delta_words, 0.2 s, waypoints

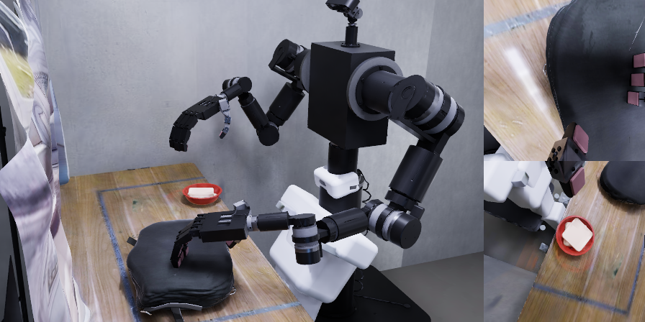R -121 653 2054, 22 44 -87, -83 56 8, 117, tips -35 85 168, 64 208 225, 61 236 200, 62 255 169. L -69 809 1420, -28 39 88, 74 -49 45, 107, tips -30 -93 162, 29 -207 205, 29 -230 178, 28 -249 147. Camera 915, 0 34 94, 100 0 0

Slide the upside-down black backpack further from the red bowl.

R close 1t500500500m500500500r500500500 L near 2 tipaway 0 close 1t500500500i501500500m499500500
